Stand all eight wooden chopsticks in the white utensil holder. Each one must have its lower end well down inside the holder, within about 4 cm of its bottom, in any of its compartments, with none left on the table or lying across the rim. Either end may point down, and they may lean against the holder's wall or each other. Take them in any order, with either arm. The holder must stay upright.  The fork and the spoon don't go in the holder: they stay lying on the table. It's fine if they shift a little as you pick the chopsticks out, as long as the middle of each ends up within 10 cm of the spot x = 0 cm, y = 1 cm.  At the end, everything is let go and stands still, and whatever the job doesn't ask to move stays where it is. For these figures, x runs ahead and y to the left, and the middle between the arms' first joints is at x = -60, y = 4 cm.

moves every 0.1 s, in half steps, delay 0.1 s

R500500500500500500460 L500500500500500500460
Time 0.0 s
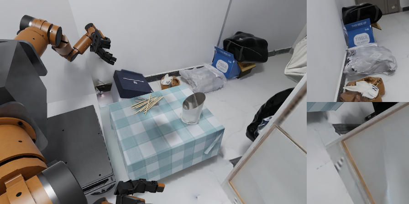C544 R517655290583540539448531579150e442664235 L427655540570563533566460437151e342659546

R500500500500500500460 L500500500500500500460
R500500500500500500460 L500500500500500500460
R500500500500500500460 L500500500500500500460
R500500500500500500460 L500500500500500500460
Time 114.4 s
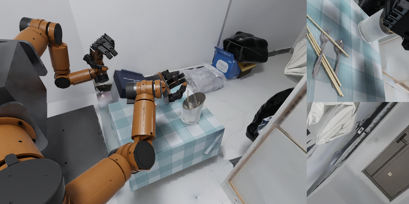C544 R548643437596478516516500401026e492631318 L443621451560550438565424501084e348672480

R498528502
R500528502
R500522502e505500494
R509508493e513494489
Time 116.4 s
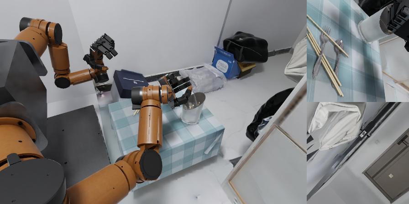C544 R555640429596478516516500401025e498631311 L443621451560550438565424501084e348672480

hold
hold
hold
R496500504e498502500
R483502512506496503500e498504500
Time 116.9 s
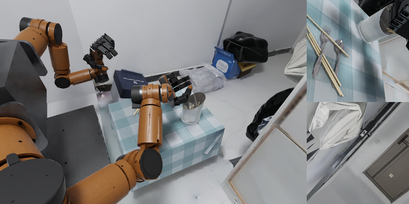C544 R555640429596479515516500401025e498631311 L443621451560550438565424501084e348672480

R465504524511492507500e496508498
R452508533513490511500e492510501
R435508543518488516500e488514501
R420506548524486521500e488518499
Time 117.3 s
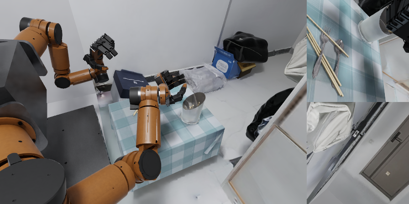C544 R542641438597486522524516404025e496634311 L443621451560550438565424501084e348672480

R410504548526484523500e486520498
R404500548529486527500e482522498
R401496543531488532500e480524498
R400494535532488536500e478526496
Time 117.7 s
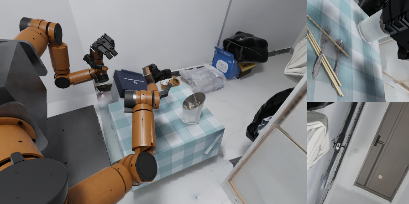C544 R524640447596499529527539412026e493638311 L443621451560550438565424501084e348672480

R402490527534490540500e476528495
R411488520533494544500e474528495
R422490512533498546500e474528495
R435494503533504550500e473528493
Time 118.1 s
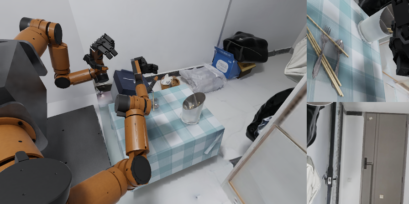C544 R504637452591521536513568428026e488644310 L443621451560550438565424501084e348672480

R450502494529508551500e471528493
R461512486526510553500e473526491
R472524479522514555500e471526491
R481538472516518554500e469526493
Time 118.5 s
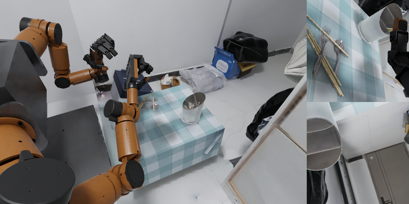C544 R496639449579549536476579444025e481650308 L443621451560550438565424501084e348672480

R488552466512520554500e469524491
R490566463508524553500e469522491
R489578456502524551500e469522491
R487586452499524548500e469520489
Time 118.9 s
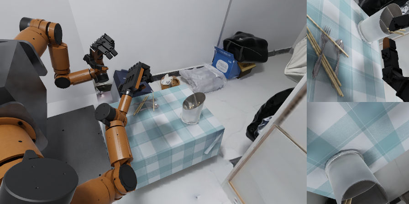C544 R494653440559576527437565457025e475654306 L443621451560550438565424501084e348672480

R484592448495524546500e471518491
R478594447493522542500e473516491
R476592445490522537500e475514491
R474584447488520533500e479512494
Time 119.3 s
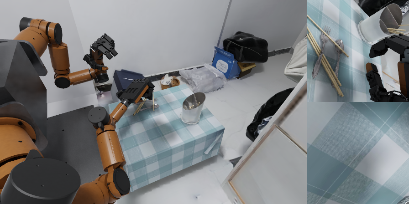C544 R490675427533594512411535470025e469658304 L443621451560550438565424501084e348672480

R469574452489516529500e481510494
R471564456489512523500e485508494
R476550463492510517500e487506494
R481536472493508511500e490504497
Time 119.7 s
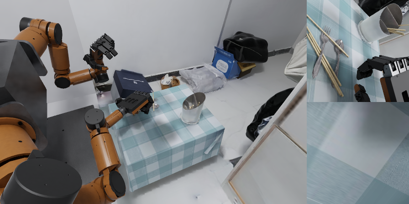C544 R485687419519598504405519476025e466660303 L443621451560550438565424501084e348672480

R488520485495504508500e494502499
R496506496e498502500
hold
hold
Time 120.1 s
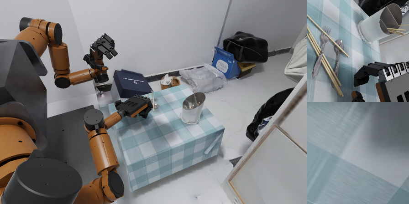C544 R484689417516599501404516478025e464660303 L443621451560550438565424501084e348672480

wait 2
R489506505
R481510510500498500500
R477512511
R479512512500496500500e514484520
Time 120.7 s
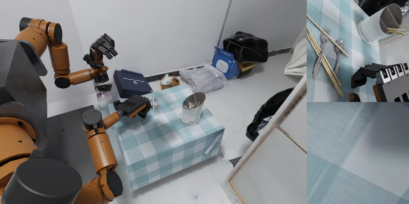C544 R480692419515599502404515476025e464659305 L443621451560550438565424501084e348672480

R485508508e524480519
R495510508
R493520511
R493516507
